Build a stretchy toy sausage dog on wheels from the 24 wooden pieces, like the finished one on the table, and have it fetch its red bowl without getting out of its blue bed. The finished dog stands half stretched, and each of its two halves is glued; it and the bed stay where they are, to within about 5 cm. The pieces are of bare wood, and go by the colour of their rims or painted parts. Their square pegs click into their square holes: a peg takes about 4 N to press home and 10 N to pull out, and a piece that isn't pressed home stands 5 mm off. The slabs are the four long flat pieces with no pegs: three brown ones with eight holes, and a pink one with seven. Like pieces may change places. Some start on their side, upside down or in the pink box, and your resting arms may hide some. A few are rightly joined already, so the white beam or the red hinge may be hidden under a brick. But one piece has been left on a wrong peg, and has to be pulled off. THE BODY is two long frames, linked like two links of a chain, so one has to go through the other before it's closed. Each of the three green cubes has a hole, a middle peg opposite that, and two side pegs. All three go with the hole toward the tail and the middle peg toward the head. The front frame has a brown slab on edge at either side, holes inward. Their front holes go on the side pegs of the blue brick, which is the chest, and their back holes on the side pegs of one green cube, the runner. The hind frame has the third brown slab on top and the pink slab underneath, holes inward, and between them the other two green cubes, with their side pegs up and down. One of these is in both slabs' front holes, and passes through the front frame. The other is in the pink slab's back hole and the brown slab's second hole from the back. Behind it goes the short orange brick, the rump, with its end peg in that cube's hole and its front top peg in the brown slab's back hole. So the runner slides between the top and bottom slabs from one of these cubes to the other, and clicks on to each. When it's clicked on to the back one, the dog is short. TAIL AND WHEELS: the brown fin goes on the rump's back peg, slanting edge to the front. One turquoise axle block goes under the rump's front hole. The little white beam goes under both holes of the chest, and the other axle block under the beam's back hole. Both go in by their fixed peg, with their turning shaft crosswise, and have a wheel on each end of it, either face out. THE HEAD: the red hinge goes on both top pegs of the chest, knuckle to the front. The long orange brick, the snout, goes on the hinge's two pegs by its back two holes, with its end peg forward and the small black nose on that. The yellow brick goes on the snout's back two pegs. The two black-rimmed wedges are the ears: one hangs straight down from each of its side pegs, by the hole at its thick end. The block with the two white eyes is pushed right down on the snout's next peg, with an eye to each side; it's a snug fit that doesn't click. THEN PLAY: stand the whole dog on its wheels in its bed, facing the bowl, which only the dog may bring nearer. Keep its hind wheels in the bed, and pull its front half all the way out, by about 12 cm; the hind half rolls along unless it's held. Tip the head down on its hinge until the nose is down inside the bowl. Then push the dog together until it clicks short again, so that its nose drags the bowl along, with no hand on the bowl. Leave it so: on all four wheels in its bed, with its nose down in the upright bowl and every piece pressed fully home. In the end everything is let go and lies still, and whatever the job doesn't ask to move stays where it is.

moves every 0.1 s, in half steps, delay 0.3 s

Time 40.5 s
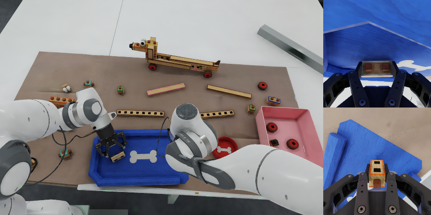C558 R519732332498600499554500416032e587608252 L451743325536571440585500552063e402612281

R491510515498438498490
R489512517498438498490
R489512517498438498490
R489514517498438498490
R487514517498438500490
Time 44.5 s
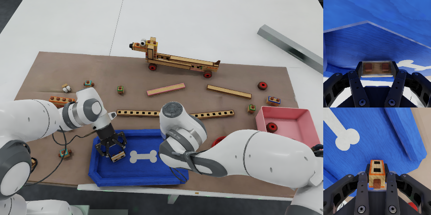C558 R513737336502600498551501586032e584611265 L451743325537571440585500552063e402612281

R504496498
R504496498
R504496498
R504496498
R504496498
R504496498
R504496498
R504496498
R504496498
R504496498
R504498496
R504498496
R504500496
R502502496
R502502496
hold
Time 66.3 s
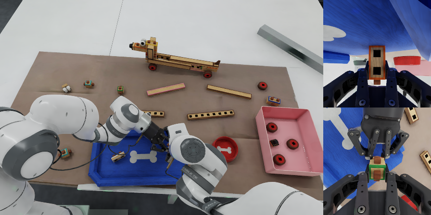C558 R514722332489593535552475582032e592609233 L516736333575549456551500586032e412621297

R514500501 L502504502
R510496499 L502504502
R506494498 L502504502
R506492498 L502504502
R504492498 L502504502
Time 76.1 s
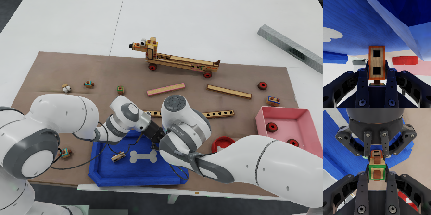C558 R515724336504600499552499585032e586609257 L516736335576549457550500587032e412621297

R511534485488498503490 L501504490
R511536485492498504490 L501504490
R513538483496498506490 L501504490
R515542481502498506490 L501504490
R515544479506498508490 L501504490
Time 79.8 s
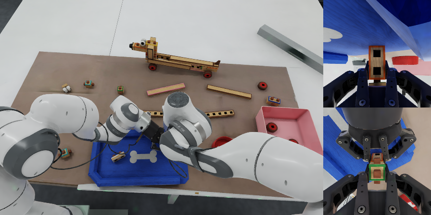C558 R514725337498600498553503585032e586609258 L517736335576549457550499587032e412621297

R522534473499500476490 L501504490
R524538473483500479490 L501504490
R526540472471500486490 L501504490
R528546470469500492490 L501504490
R530550468472500496490 L500504492
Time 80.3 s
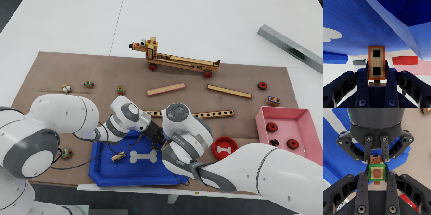C558 R514725337501600509553492585032e587608253 L517736335576549457550499587032e412621297

R532554466474498500490 L500504492
R532554466478498501490 L500504492
R532554466478498499490 L500504492
R532554466480498497490 L500504492
R532554466480496497490 L500504492
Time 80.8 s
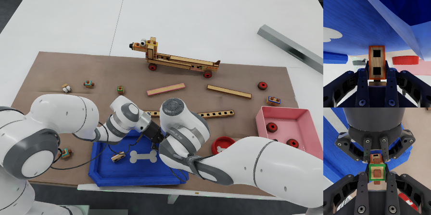C558 R514725337503600503554495584032e586609257 L517736335576549457550499587032e412621297

R532554466480496497490 L500504492
R532554466480496497490 L500504492
R532554466480498497490 L500504492
R532554466482498497490 L500504492
R515524483490498499490 L500504492
R500492500498500500490 L500504492
R500478500 L500504492
R500466500 L500504492
R500466500 L500504492
R500466500 L500504492
R500466500 L500504492
R502470498 L500504492
R502478494 L500504492
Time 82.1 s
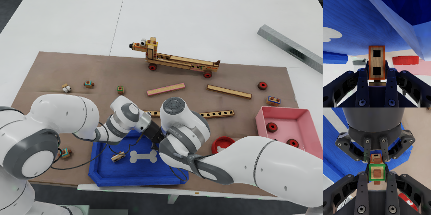C558 R514725337503600502554497584032e586609257 L517736335575549457550499586032e412621297

R501486488 L498504492
R499492486 L498504492
R499496486 L498504492
R499496488 L498504492
R501500490 L498504492
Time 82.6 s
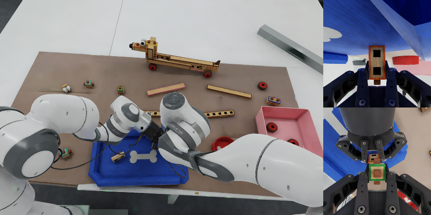C558 R514722339503600502555497584032e586609257 L517736335575549457550499586032e412621297

R504502494 L498504492
R506504496 L498504492
R504504498 L498504492
L498504492
L498504492
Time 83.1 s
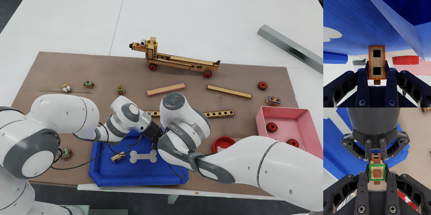C558 R513721337503600501554497584032e586609255 L517736335575549457550499586032e412621297

L498504492
L498504492
R496502502 L498504492
R498502502 L498504492
L498504492
L498504492
L498504494
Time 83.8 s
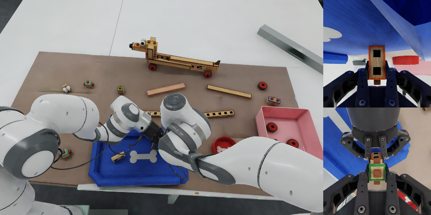C558 R514721337503600501554497584032e586609255 L517736335575549457550499586032e412621297

L498504494
R523506517502500504490 L498504492
R548512533504500508490 L498504492
R560514541505500510490 L498504492
R575514546507500512490 L498504494
R579514548507502512490 L498504492
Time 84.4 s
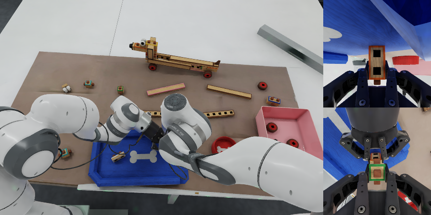C558 R514721337502600502554497584032e586609255 L517736335575549457550499586032e412621297

R581514547509502512490 L498504492
R583516549509500514490 L498504494
R583516549509500514490 L498504492
R581516547507500514490 L498504494
R579522548507500514490 L498504492
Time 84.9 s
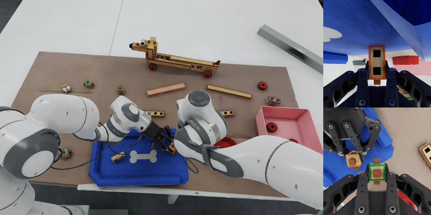C558 R527725347493600506554499584032e589608253 L517736335575549457550499586032e412621297

R577528548507500514490 L498504492
R573534546507500514490 L498504492
R556546537507500512490 L498504492
R538556528505500510490 L498504492
R521560521502498506490 L498504492
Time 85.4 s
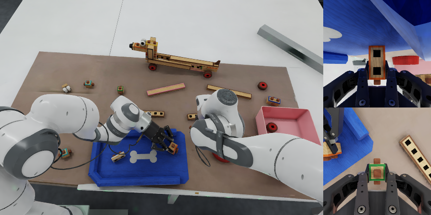C558 R542728357482598512555500584032e592608254 L517736335575549457550499586032e412621297

R507554516 L498504494
R499550512 L498504494
R493546512 L498504494
R491544511 L498504494
R490542509 L498504492
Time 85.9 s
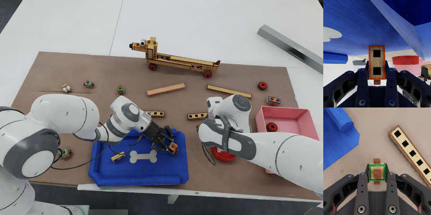C558 R550734360477596516555499584032e593608257 L517736335575549457550499586032e412621297

R488536509 L498504492
R488536507 L498504494
R486536507 L498504494
R486538507 L498504494
R486534507 L498504494
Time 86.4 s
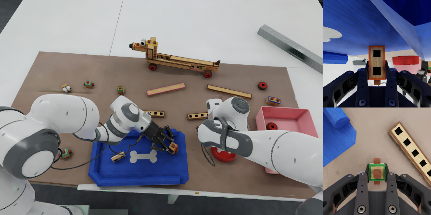C558 R551739361478596516555499584032e592609260 L517736335575549457550499586032e412621297

R484530507 L498504494
R484524505 L498504494
R484520505 L498504494
R484518505 L498504494
R484518505 L498504494
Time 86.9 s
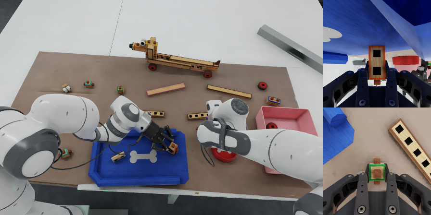C558 R551741361478596516555499583032e592609263 L517736335575549457550499586032e412621297

R484518507 L498504494
R484512509 L498504494
R489506511 L498504494
R492502508 L498504494
R496502504 L498504494
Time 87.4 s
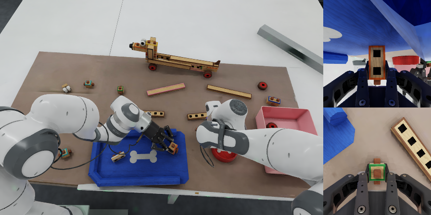C558 R551743361478596515555499584032e592609264 L517736335575549457550499586032e412621297

L498504494
L498504494
L498504494
L498504494
R500502498498500502525 L498504494
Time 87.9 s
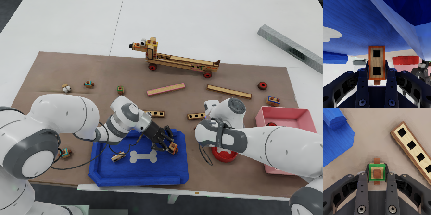C558 R549743362477596515554500584032e591610266 L517736335575549457550499586032e412621297

R500502498498500502525 L498504494
R500502498498500500525 L498504494
R500502500498500500519 L498504494
R500496502500500500507 L498504494
R502492502 L498504494
R504492500 L498504494
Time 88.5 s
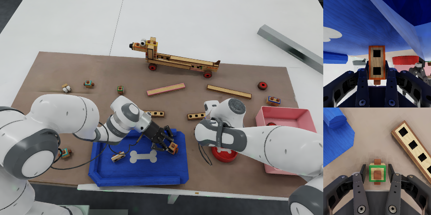C558 R549744362476596515554500584050e591610266 L517736335575549457550499586032e412621297

R504494498 L498504494
R506494496 L498504494
R506494496 L498504494
R506494498 L498504494
R506494498 L498504494
R510470493 L498504494
R515444489 L498504494
R515416489495500490500 L498504494
R516398491491500480500 L498504494
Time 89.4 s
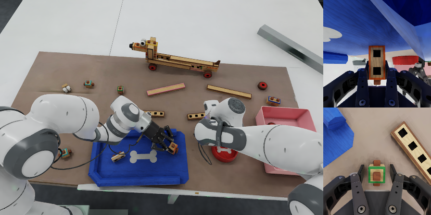C558 R549744362476596514554501584056e591610266 L517736335575549457550499586032e412621297

R512396495484502469500 L498504494
R504404504480502461500 L498504494
R498446508484504469500 L498504494
R497484514491504477500 L498504494
R501518516495504482500 L498504494
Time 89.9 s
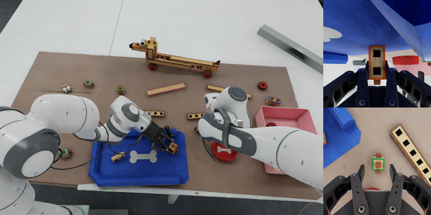C558 R551730360484598507553503585056e593608258 L517736334575549457550499586032e412621297

R505536516495504484500 L498504494
R501542518495502486500 L498504494
R499534518495502490500 L498504494
R499524518498502492500 L498504494
R501516518500504494500 L498504494
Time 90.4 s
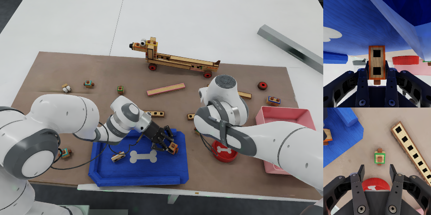C558 R550724359495600501553502585056e592608257 L517736334575549457550499586032e412621297

R501512518502504494500 L498504494
R503512516502504494500 L498504494
R501512514502502494500 L498504494
R499512512 L498504494
R499510510 L498504494
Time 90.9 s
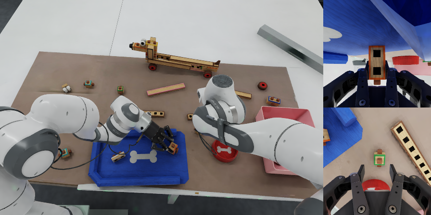C558 R550726360497600499553502584056e592609261 L517736334575549457550499586032e412621297

R498508508 L498504494
R500504506 L498504494
L498504494
L498504494
L498504494
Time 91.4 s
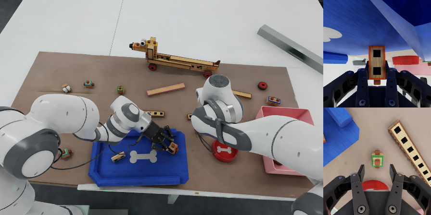C558 R550728361499600499554501584056e591609263 L517736334575549457550499586032e412621297

L498504494
L498504494
R502498496 L498504494
R502498496 L498504494
R502498496 L498504494
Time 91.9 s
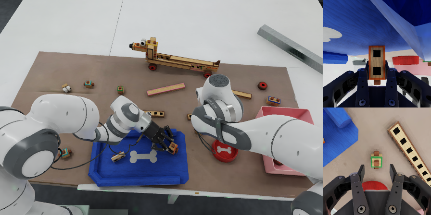C558 R550728362499600499554501584056e591609264 L517736334575549457550499586032e412621297

R502498496 L498504494
R502498496 L498504494
R502498496 L498504494
R502498496 L498504494
R502498496 L498504494
R502498496 L498504494
R502498496 L498504494
R504522496 L498504494
R506542494 L498504494
R506556494 L498504494
R504548498 L498504494
R500546502 L498504494
R496544508 L498504494
R495544510 L498504494
R495544510 L498504494
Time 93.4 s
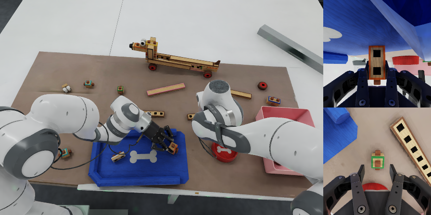C558 R551733360499600501554500584056e591609264 L517736334575549457550499586032e412621297

R495538510 L498504494
R495534510 L498504494
R495532510 L498504494
R496534508 L498504494
R496534508 L498504494
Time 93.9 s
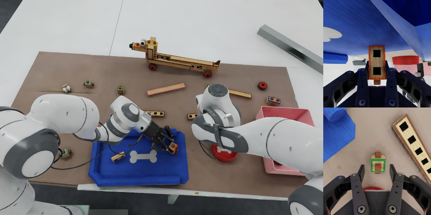C558 R551738360499600501553500585056e591610267 L517736334575549457550499586032e412621297

R496530508 L498504494
R497524510 L498504494
R497518510 L498504494
R497516510 L498504494
R497516510498502500490 L498504494
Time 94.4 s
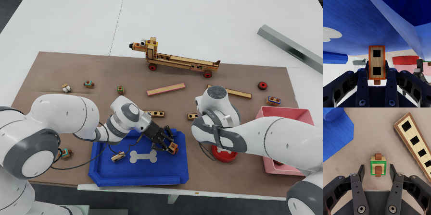C558 R551741360499600501553500585056e591611269 L517736334575549457550499586032e412621297

R497516510498502500490 L498504494
R497514510498502500491 L498504494
R497510510 L498504494
R497504510 L498504494
R496500508 L498504494
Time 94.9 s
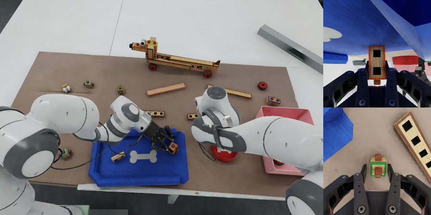C558 R551742360499600500554500584047e591611270 L517736334575549457550499586032e412621297

R500496506 L498504494
R502496502 L498504494
R502496498 L498504494
R502498496 L498504494
R502498494498500498460 L498504494
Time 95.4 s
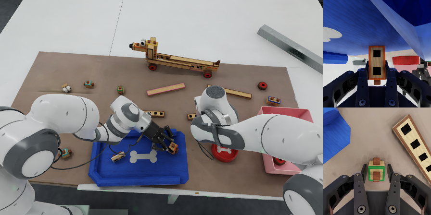C558 R550744362499600500554501584047e590612272 L517736334575549457550499586032e412621297

R502498494498500498460 L498504494
R500498496498500498460 L498504494
R500498498500500500468 L498504494
R498498498500500500468 L498504494
R498498498500500500468 L498504494
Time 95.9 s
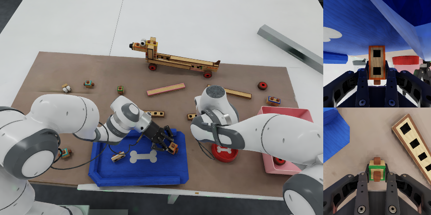C558 R551744362499600500554501584032e590612272 L517736334575549457550499586032e412621297

L498504494
L498504494
L498504494
L498504494
L498504494
L498504494
L498504494
L498504494
L498504494
L498504494
L498504494
L498504494
R502470500 L498504494
R502442500 L498504494
R483408485510500501490 L498504494
R462386468518498505490 L498504494
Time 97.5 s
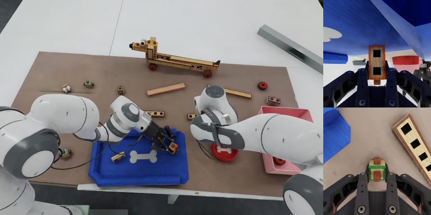C558 R551743361500600499554501584032e590611271 L517736334575549457550499586032e412621297

R443396445524498507490 L498504494
R433418424525498509490 L498504494
R433444412523498509490 L498504494
R456472430517500509490 L498504494
R458480438517500509490 L498504494
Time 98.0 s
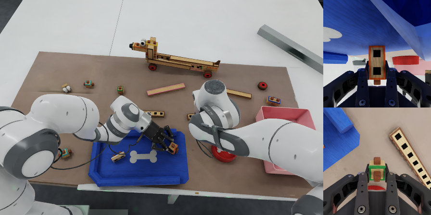C558 R547730362500600506553495584032e591609263 L517736334575549457550499586032e412621297

R455482443517500509490 L498504494
R442480437519500511490 L498504494
R453484447515500509490 L498504494
R452480441517500509490 L498504494
R450478441519500509490 L498504494
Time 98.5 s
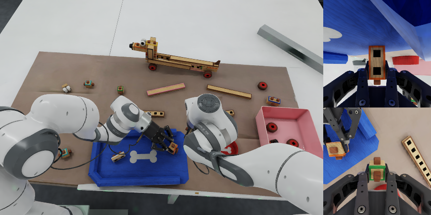C558 R534721350497598518552486584032e592608246 L517736334575549457550499586032e412621297

R446476437521500509490 L498504494
R457480446518500507490 L498504494
R465492452516500507490 L498504494
R474504461516500507490 L498504494
R478512465514500507490 L498504494
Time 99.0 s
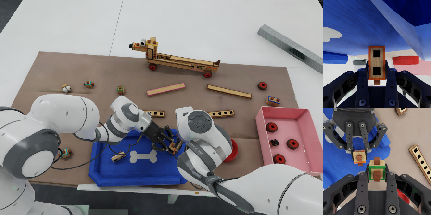C558 R524717342495596526551480584032e592608238 L517736334575549457550499586032e412621297

R482514469514500505490 L498504494
R491510478512500503490 L498504494
R499512488510500501490 L498504494
R508512496508500502490 L498504494
R512516501508502502490 L498504494
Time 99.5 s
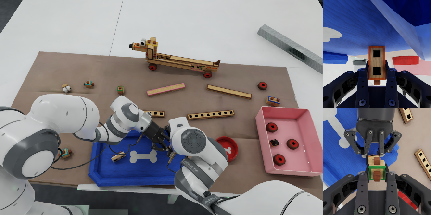C558 R516717334492594533551476582032e592609231 L517736334575549457550499586032e412621297

R512520503508502500490 L498504494
R512522503506500500490 L498504494
R510522505506500500490 L498504494
R508518508 L498504494
R506514508 L498504494
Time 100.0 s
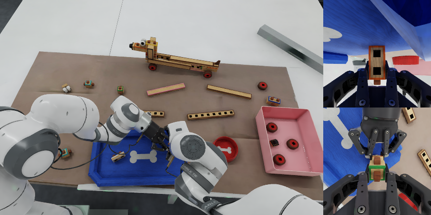C558 R515720332491593535552475582032e592609231 L517736334575549457550499586032e412621297

R504512508 L498504494
R504510508 L498504494
R504510508 L498504494
R504510508 L498504494
R504510506 L498504494
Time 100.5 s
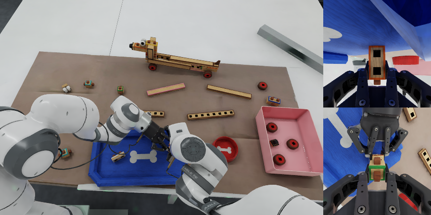C558 R516721332491593535552474581032e591609231 L517736334575549457550499586032e412621297

R502508502 L498504494
R500504502 L498504494
L498504494
L498504494
L498504494
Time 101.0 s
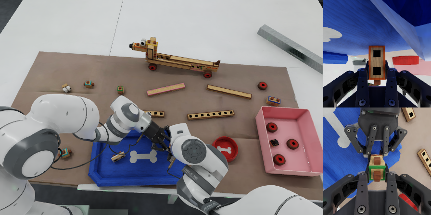C558 R517722333491592537552473581032e591609230 L517736334575549457550499586032e412621297

R498504500 L498504494
R498506500498500502490 L498504494
R498510500 L498504494
R498514500 L498504494
R498514500 L498504494
R498512500 L498504494
R498512500 L498504494
R498510500 L498504494
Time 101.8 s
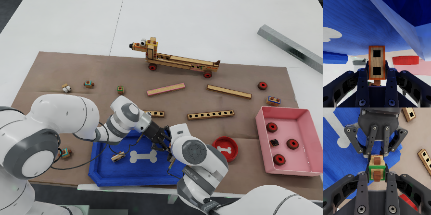C558 R517723333490592537552473581032e590609231 L517736334575549457550499586032e412621297

R498512500 L498504494
R498512500 L498504494
R500510500 L498504494
R500508498 L498504494
R500504500 L498504494
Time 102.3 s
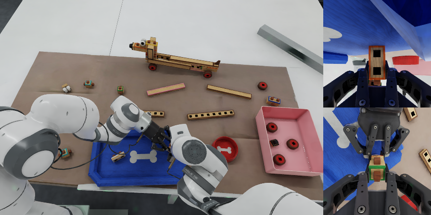C558 R517724333490592537552473581032e590609232 L517736334575549457550499586032e412621297

R500504498 L498504494
R500504498 L498504494
R500504498 L498504494
R500504498 L498504494
R500504498 L498504494
R500504498 L498504494
R500504498 L498504494
R500504498 L498504494
R500504498 L498504494
R500504498 L498504494
R500504498 L498504494
R500504498 L498504494
R500504498 L498504494
R502504506 L498504494
R507504512 L498504494
R511504517 L498504494
R513504523 L498504494
R508506528 L498504494
R502508530 L498504494
R502508528 L498504494
R498508528 L498504492
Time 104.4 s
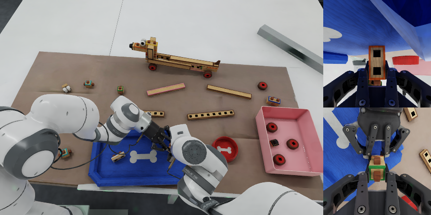C558 R516725333490592537552473581032e590609233 L517736334575549457550499586032e412621297

R492508529 L498504492
R492510527 L498504492
R493510524 L498504492
R497510524 L500504492
R497510522488496499490 L500504492
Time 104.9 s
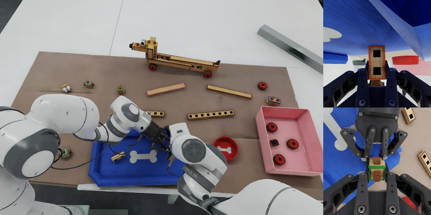C558 R516724335490592538552472581032e589609234 L517736335576549457550499587032e412621298

R495510520482492497490 L500504492
R495510520476488493490 L500504492
R495510520472484494490 L500504492
R495510520472488496490 L499504490
R495510520472494498490 L500504492
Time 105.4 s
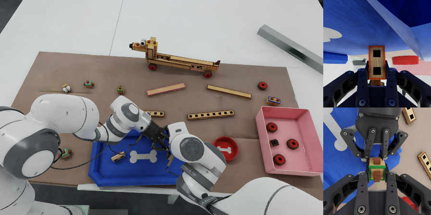C558 R515724335491593536550473582032e589609236 L517736335576549457550499587032e412621298

R497508520476504499490 L499504490
R497508520480512501490 L499504490
R497508520486518503490 L499504490
R499508520490522505490 L499504490
R499508518490520505490 L499504490
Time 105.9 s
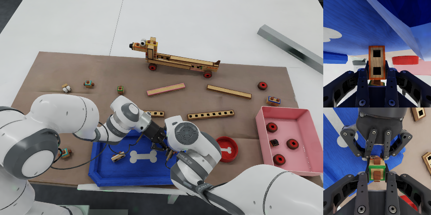C558 R515725336495597525547480586032e589608241 L517736335576549457550499587032e412621298

R499508518488518503490 L499504490
R499508518490514503490 L499504490
R499508518490508503490 L499504490
R499506518490500503490 L499504490
R499506518488492503490 L499504490
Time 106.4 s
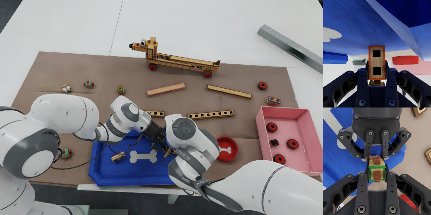C558 R515725336497598522553483583032e588608244 L517736335576549457550499587032e412621298

R499506518488492503490 L499504490
R499506518490494505490 L499504490
R499506518492496504490 L499504490
R499506518492496504490 L499504490
R499506518492496504490 L499504490
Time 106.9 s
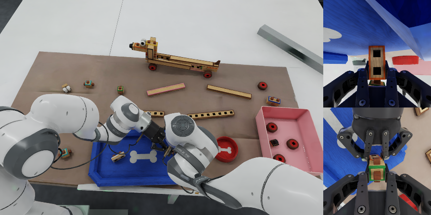C558 R515725336497598520552484584032e588608245 L517736335576549457550499587032e412621298

R499506518492496504490 L499504490
R499506518492498504490 L499504490
R499506518492498504490 L499504490
R499506512488500503490 L499504490
R498506506482504501490 L499504490
R498506506478498501490 L499504490
R498508506474490500490 L499504490
R498508506474492500490 L499504490
R498508506472498500490 L500504492
R498508506474500500490 L499504490
